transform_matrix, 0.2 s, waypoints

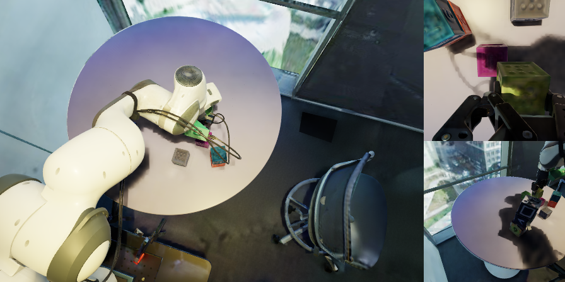R 646 -136 115, 0 1 -100, 1 100 1, 55. Camera 321 -304 1051, 28 9 -95, 30 -95 0
matrix: -1.000 0.013 -0.001 0.646 0.012 1.000 0.013 -0.136 0.002 0.013 -1.000 0.115; gripper: 0.055

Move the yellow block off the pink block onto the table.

matrix: -0.999 0.033 -0.004 0.661 0.033 0.999 0.002 -0.103 0.004 0.001 -1.000 0.120; gripper: 0.015
